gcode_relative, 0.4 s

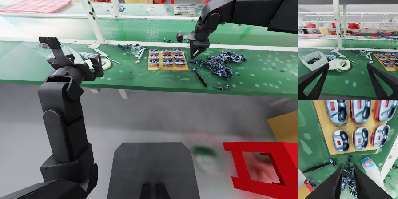R 667 -201 57, 9 -2 -100, 99 -9 10, 26. L 530 264 142, 100 -1 -8, -1 -100 0, 99. Base. Camera 217 27 368, 50 0 -87, 0 -100 0

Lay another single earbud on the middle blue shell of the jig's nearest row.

T1 G91 G1 X1.8 Y-28.8 Z-12.6 A0.9 B-1.5 C-1.9 S26.4
T2 G91 G1 X0.0 Y0.0 Z0.0 A0.0 B0.0 C0.0 S98.4
M100 (base) 0.0 0.1 -0.1
